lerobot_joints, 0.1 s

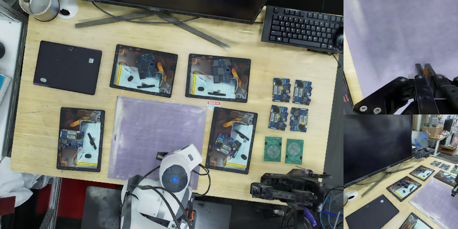R joints -2 5 -2 -163 5 170 -4, 360 -35 32, 1 0 -100, 11 99 0, 9. Camera 522 1 1103, -1 0 -100, 13 -99 0
{"j1.pos": -2.3, "j2.pos": 5.4, "j3.pos": -1.7, "j4.pos": -163.0, "j5.pos": 5.1, "j6.pos": 170.2, "j7.pos": -3.7, "grip.pos": 10}

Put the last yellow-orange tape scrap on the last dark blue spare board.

{"j1.pos": -2.8, "j2.pos": 1.3, "j3.pos": -4.7, "j4.pos": -161.1, "j5.pos": -0.3, "j6.pos": 164.7, "j7.pos": 0.7, "grip.pos": 0}
